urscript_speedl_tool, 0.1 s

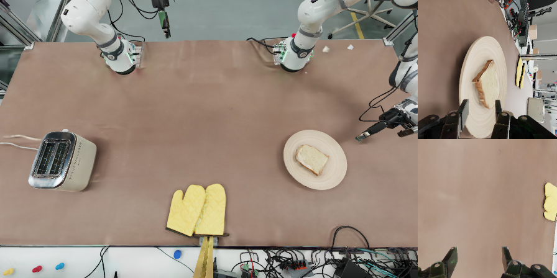R -212 672 767, 10 79 -60, 13 -61 -78, 59. L 679 814 291, -77 44 -46, -41 -89 -19, 36. Camera 938, -2 94 33, 100 2 0

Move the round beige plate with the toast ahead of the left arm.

speedl(in_tool([0.000, 0.000, 0.000, 0.00, 0.00, 0.00]), a=5) # right
rq_move(76) # right
speedl(in_tool([0.000, 0.000, 0.000, 0.00, 0.00, 0.00]), a=5) # left
rq_move(147) # left
